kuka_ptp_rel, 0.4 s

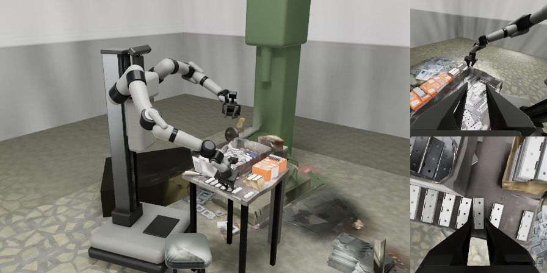R joints -42 30 -49 -61 -2 10 -57, 544 -161 17, 9 40 -91, 99 -11 5, 26. L joints -37 76 -49 -103 62 -15 -62, 432 168 259, 14 -96 -23, -98 -17 9, 36. Camera 985 -1639 832, -34 88 -34, 93 36 0

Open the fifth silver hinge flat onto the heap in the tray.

R: PTP_REL {A1 0.07, A2 -0.01, A3 -0.05, A4 -0.05, A5 0.01, A6 0.03, A7 0.13}
R: GRIP(26.8)
L: GRIP(36.2)
